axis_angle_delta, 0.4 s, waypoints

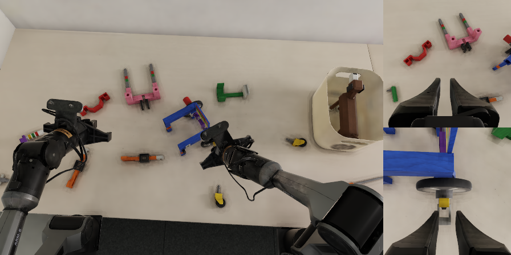R 256 -77 65, 42 14 -90, 52 -84 11, 20. L 262 281 201, 62 -6 -78, -10 -100 0, 12. Camera -3 0 878, 37 2 -93, 6 -100 0

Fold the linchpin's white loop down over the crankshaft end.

right position: -0.2 0.3 0.2; rotation: 0.77 -0.20 0.61 1.2; gripper: 1.9
left position: 0.0 0.0 0.0; rotation: -0.13 0.28 -0.95 0.2; gripper: 1.2
